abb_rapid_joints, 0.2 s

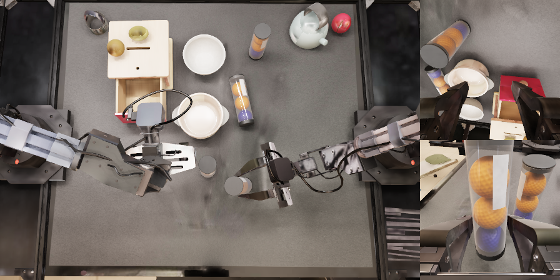R joints 15 10 60 -3 -48 2, -110 -65 86, -26 89 -37, 96 26 -3, 41. L joints -19 3 13 23 77 -119, -43 100 164, 34 -9 -93, -6 99 -11, 61. Camera -155 9 943, 18 0 -98, 0 -100 0
T_ROB_R: MoveAbsJ [14.6,10.0,59.7,-2.6,-48.5,1.8], vmax, fine, tool0;
T_ROB_R: g_MoveTo 40.8;
T_ROB_L: MoveAbsJ [-19.2,3.5,12.7,22.9,77.3,-118.7], vmax, fine, tool0;
T_ROB_L: g_MoveTo 60.7;

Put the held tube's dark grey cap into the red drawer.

T_ROB_R: g_MoveTo 0.0;
T_ROB_L: MoveAbsJ [-18.7,5.4,7.1,20.5,77.9,-116.8], vmax, fine, tool0;
